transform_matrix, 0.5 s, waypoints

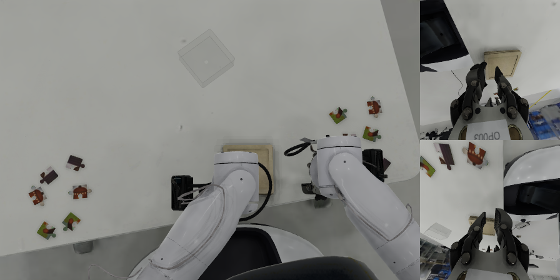R 335 -203 66, 10 -1 -99, -99 14 -10, 19. L 351 -24 76, 14 -1 -99, 98 -15 14, 16. Camera 131 59 1392, 24 -4 -97, -18 -98 0
right matrix: -0.137 -0.985 0.102 0.335 -0.991 0.137 -0.010 -0.203 -0.004 -0.102 -0.995 0.066; gripper: 0.019
left matrix: 0.153 0.978 0.143 0.351 0.988 -0.152 -0.012 -0.024 0.010 0.143 -0.990 0.076; gripper: 0.016

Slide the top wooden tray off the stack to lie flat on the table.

right matrix: -0.157 -0.987 0.034 0.329 -0.988 0.157 -0.002 -0.198 -0.003 -0.034 -0.999 0.057; gripper: 0.018
left matrix: 0.158 0.986 0.046 0.339 0.987 -0.158 -0.002 -0.050 0.005 0.046 -0.999 0.058
